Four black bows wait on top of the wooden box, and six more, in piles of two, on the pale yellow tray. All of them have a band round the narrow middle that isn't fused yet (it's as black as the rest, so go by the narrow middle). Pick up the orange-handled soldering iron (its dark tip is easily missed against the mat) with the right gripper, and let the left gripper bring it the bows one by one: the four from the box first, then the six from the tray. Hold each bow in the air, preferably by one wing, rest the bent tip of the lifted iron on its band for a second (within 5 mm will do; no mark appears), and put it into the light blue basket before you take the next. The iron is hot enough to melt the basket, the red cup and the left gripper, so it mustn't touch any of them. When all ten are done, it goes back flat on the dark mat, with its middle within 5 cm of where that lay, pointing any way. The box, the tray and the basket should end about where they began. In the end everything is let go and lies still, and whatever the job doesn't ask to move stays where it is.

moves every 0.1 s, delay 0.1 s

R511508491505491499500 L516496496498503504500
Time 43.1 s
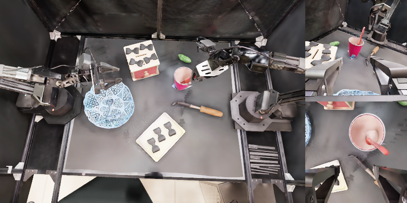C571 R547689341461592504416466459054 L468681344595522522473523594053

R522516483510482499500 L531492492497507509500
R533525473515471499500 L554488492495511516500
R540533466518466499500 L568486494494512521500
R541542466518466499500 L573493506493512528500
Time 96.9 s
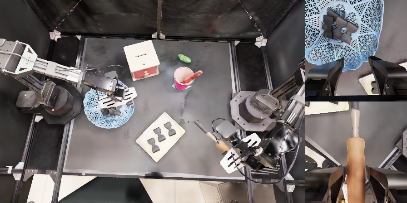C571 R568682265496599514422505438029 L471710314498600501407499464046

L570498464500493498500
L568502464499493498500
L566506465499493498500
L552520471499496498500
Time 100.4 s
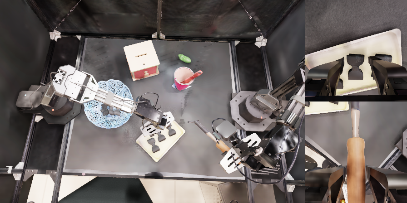C571 R568682265496599514422505438029 L506734296500600500412501452046

L499502500500500501470
L500501500500500500481
L500500500500500500484
L500500500500500500484
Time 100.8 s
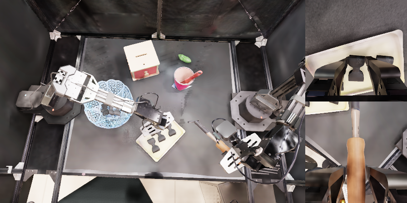C571 R568682265496599514422505438029 L506735296500600500412500452032

L500500500500500500484
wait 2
L500487500
L500475500
R488504502 L501453501
R476508504 L505434502
R460513507 L507435519499504496490
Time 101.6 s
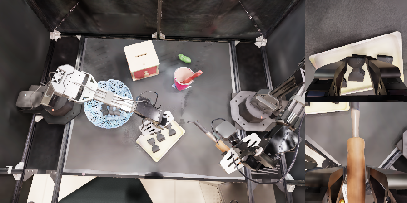C571 R566683265495599514423505437029 L504726296497600501412498453032

R450516509 L506447537499507497490
R448516510 L506464545499507497490
R449517511 L506476544499505497490
R459516514 L505483526500503496490
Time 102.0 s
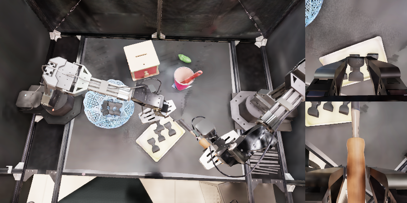C571 R550688269496599514422506437029 L505715308497600500408498461032

R467513516 L504488512500501497490
R478513512 L502490503
R485514508 L502490502
R492512504 L502490502
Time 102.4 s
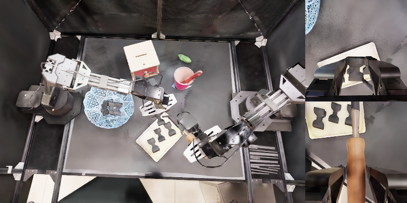C571 R541692273495599514422505438029 L505714311498600501408498462032

R497510502 L502490502
R500509503 L502492502
R500508504 L502494501
R500506504 L501496501
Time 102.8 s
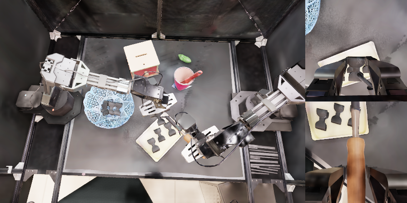C571 R540693273494599513422504438029 L506712311499600500407499462032

R500506504 L501498501
R501506504
R501506504
R500505503
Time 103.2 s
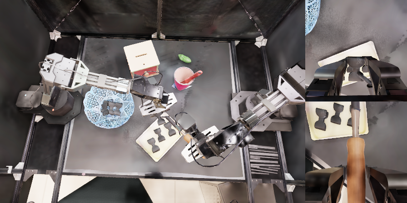C571 R541694273495599514422505438029 L506712311499600500407500462032

R500503502
hold
hold
hold
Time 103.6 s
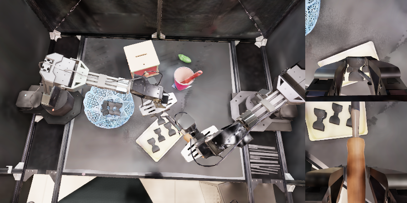C571 R541694274495599514422505438029 L506712311499600501407500462032

hold
hold
hold
hold
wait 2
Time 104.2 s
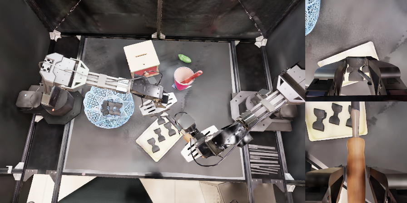C571 R541695274495599514422505438029 L506712311499600501407500462032

hold
hold
hold
hold
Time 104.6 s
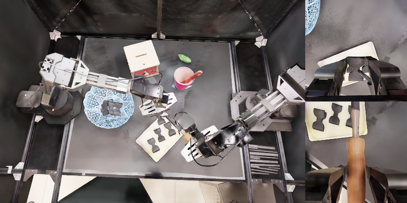C571 R541695274495599514422505438029 L506712311499600501407500462032

R509489492 L486499503500501500490
R518479485 L472498509500502500490
R533474480 L448497515500504500490
R543470477498498503490 L432500522500505501490
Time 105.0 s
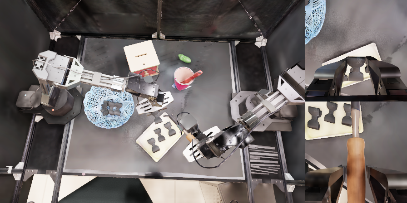C571 R546692272498599516421508440029 L498710313501600500406501466032

R549472480498498503490 L423503526500505502490
R552478486 L420504527501505502490
R546482490 L419505526501505502490
R540485492 L419507526501506503490
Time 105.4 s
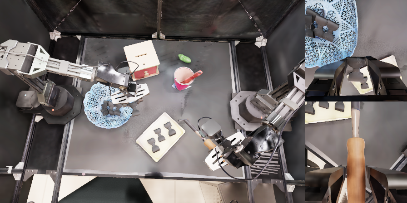C571 R562684266496599515421506439029 L472707322503600500404503473032

R524490495 L427521523500505504490
R512494497 L434534521500504504490
R504497499 L455551514501502504490
R502497499 L473561508501501504490
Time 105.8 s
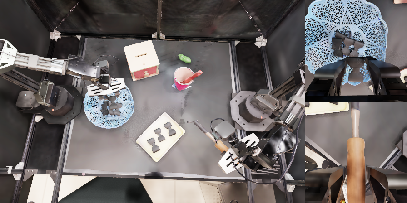C571 R568683265496599515422506438029 L451713329505600500403504478032

R502497499 L485562503500501505490
R502497499 L489558502500500506490
R502498499 L490540501500499506490
R501498499 L488525501500499506490
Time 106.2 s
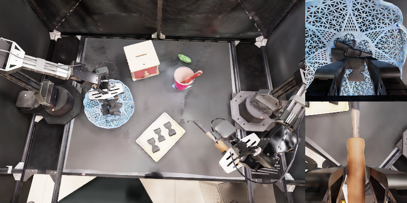C571 R568682265496599514421506438029 L451728330505600500402505479032

L488516501500500505490
L488514501500500506490
L488513501500499506490
L488513501500499506490
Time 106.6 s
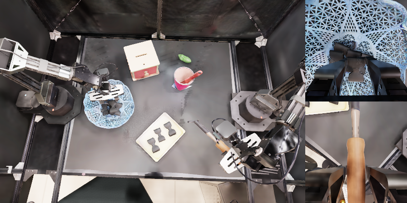C571 R568682265496599515422506438029 L450730330504600500402504479032

L490509501500500504490
L495506501
L497503501
L498502500
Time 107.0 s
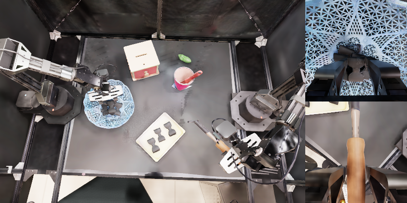C571 R568682265496599515422506438029 L448732330501600500402501479032

hold
hold
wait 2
L500499500500500500515
L500499500500500500515
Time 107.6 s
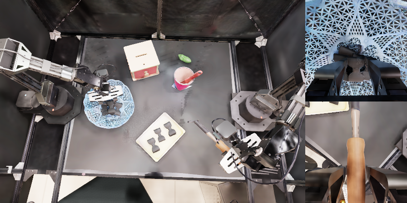C571 R568682265495599515422506438029 L448732330500600500402500479034

L501500500500500500512
hold
hold
hold
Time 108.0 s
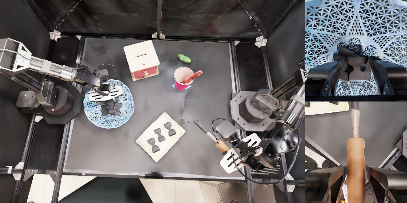C571 R568682265495599515422506438029 L448732330500600500402500479046

hold
L501484500
L501469500
L507447497
L511434495500499498500
L530444484500497498500
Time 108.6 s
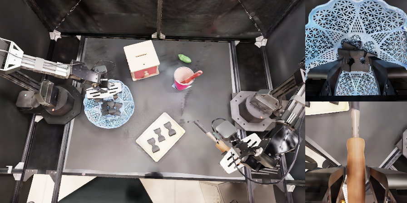C571 R568682265495599514422505438029 L448718330499600500402499478046

L547460473500496499500
L559480464500495499500
L563493461500495499500
L565499460500495498500
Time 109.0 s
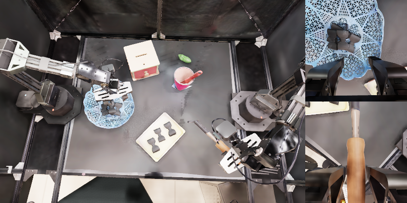C571 R568682265495599514422505438029 L466709320499600500404499471046

L566500460500495498500
L565500459500494498500
L565499459500494499500
L560507461499495498500
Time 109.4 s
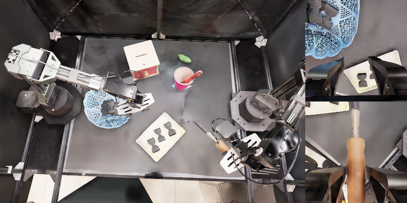C571 R568682265495599514422505438029 L488712308498600501407499464046

L556516463499496498500
L542530472499497498500
L529539478
L519537484499499497500
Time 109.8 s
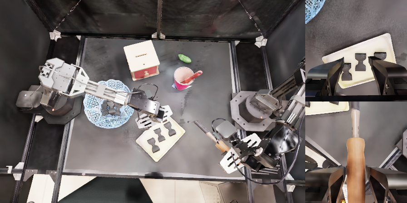C571 R568682265495599514422505438029 L503724299497600501408498460046

L514531487499500497500
L509514489499500497500
L506499491499500497500
L505491492499500496500
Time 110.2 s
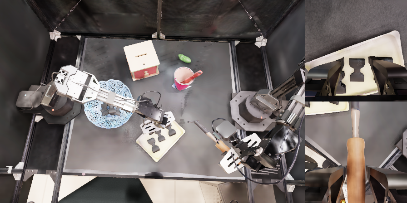C571 R568682265495599514422505438029 L505735298497600501409498460046

L505490492499500496500
L504490492499500497500
L503490493
L503490494
